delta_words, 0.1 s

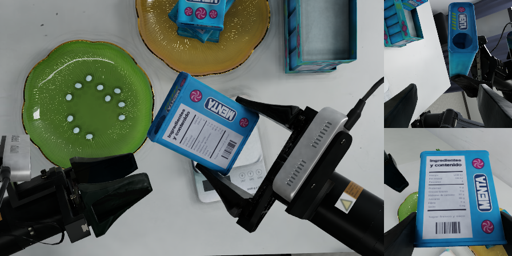R 28 472 -9, -78 38 49, 50 -7 86, 80. L -77 465 -50, 90 26 35, 36 -90 -25, 64. Camera 805, -2 100 0, 100 2 0

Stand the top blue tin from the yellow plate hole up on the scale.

R left 1 down 10 near 8 ccw 2 close 6 L right 3 up 7 away 8 tipaway 1 ccw 1 tipright 1 open 1
